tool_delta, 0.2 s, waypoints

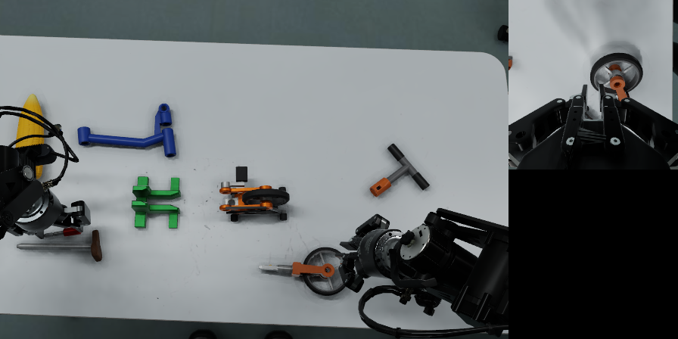R 161 975 153, -31 94 17, -46 1 -89, 18. L -360 1017 200, 1 100 -8, 99 1 16, 69. Camera 1044, 0 95 30, 100 0 0

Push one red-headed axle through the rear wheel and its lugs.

R501500500500500500499 L517497491501502516487
